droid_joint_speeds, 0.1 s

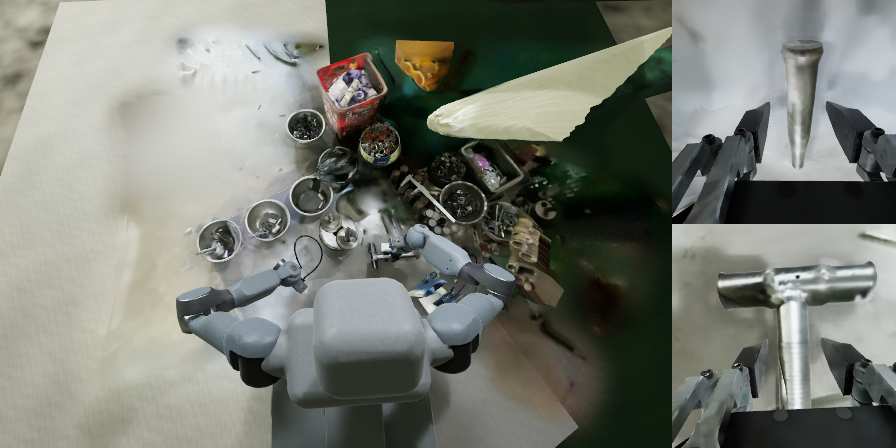R joints -31 45 -42 70 0 -10 -45, 375 -217 22, 0 32 -95, 100 0 0, 49. L joints 34 -43 55 -91 51 19 56, 303 251 19, 15 14 -98, -70 71 -1, 48. Camera 26 43 1481, 34 -2 -94, -7 -100 0

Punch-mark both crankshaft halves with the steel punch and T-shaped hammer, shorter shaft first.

[0.01, 0.01, 0.00, 0.01, -0.02, -0.03, -0.01, 0.50, 0.00, 0.00, 0.00, 0.00, 0.00, 0.00, 0.00, 0.51]
